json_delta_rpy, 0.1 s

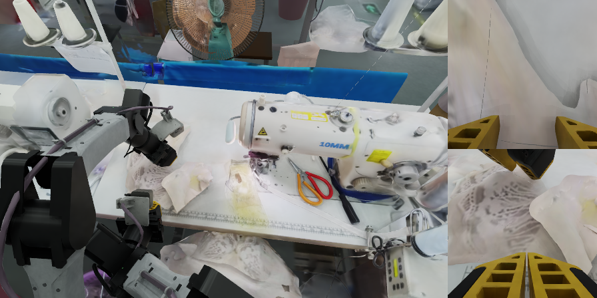R 341 209 56, 92 3 -39, 5 -100 3, 0. L 511 222 48, 32 -23 -92, -58 -81 0, 42. Camera 94 -8 670, 59 7 -80, 13 -99 0

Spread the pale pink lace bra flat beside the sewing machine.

{"right": {"position": {"x": 0.0, "y": 0.3, "z": 0.2}}, "left": {"position": {"x": 0.0, "y": 0.3, "z": 0.0}}}
